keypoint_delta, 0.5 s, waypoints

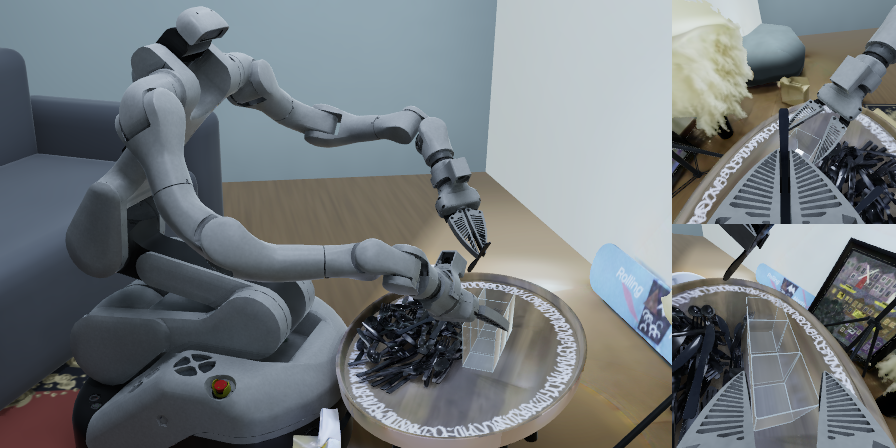R 321 790 1528, 58 62 53, 78 -23 -58, 95. L 323 662 1639, 26 61 -75, -96 12 -24, 9. Base. Camera 889, 0 34 94, 100 0 0

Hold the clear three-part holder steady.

R500500500510496494490504506 L548572514529433470519439474 B500500500
